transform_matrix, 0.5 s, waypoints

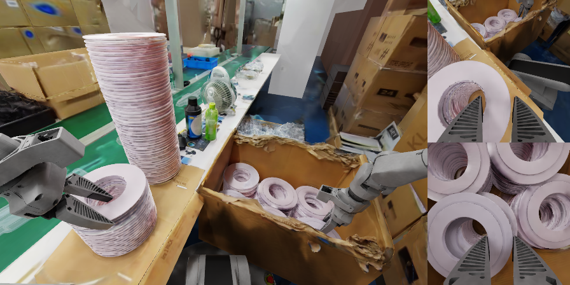R 275 -461 -177, 8 2 -100, 78 -62 5, 51. L 114 269 178, 21 -36 -91, -89 -46 -2, 65. Base. Camera -113 25 543, 81 -1 -59, 0 -100 2
right matrix: 0.617 0.782 0.081 0.275 0.784 -0.620 0.018 -0.461 0.065 0.053 -0.997 -0.177; gripper: 0.051
left matrix: 0.413 -0.887 0.206 0.114 -0.809 -0.461 -0.364 0.269 0.418 -0.017 -0.909 0.178; gripper: 0.065
base: 0.000 0.000 0.000

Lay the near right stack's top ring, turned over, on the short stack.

right matrix: 0.626 0.774 0.090 0.288 0.775 -0.631 0.040 -0.456 0.087 0.045 -0.995 -0.149; gripper: 0.040
left matrix: 0.413 -0.887 0.207 0.114 -0.809 -0.462 -0.363 0.269 0.418 -0.018 -0.908 0.178; gripper: 0.066
